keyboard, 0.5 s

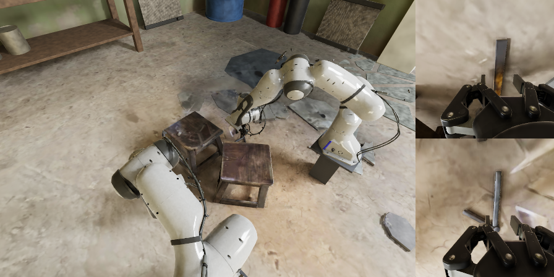R 227 1147 1074, 0 100 0, -57 0 82, 48. L -187 1194 625, 10 96 25, -94 0 35, 63. Camera 1214, 0 74 67, 100 0 0

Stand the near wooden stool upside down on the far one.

L> x1
